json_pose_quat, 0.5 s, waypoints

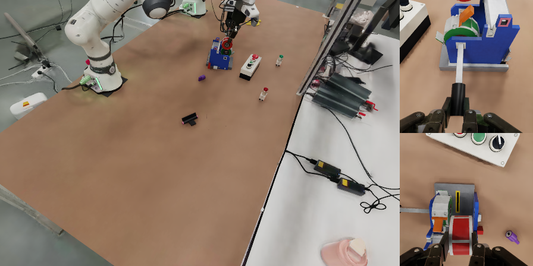R 492 -20 192, -18 -5 -98, 38 -92 -2, 34. L 424 157 90, 18 -58 -80, -95 -33 2, 20. Camera 859 -1163 863, -24 55 -80, 88 47 6
{"right": {"position": [0.492, -0.020, 0.192], "rotation": [0.009, 0.976, 0.194, -0.095], "gripper": 0.034}, "left": {"position": [0.424, 0.157, 0.090], "rotation": [0.193, 0.774, -0.548, 0.254], "gripper": 0.020}}

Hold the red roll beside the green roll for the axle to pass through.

{"right": {"position": [0.503, -0.017, 0.169], "rotation": [0.011, 0.981, 0.171, -0.092], "gripper": 0.000}, "left": {"gripper": 0.000}}
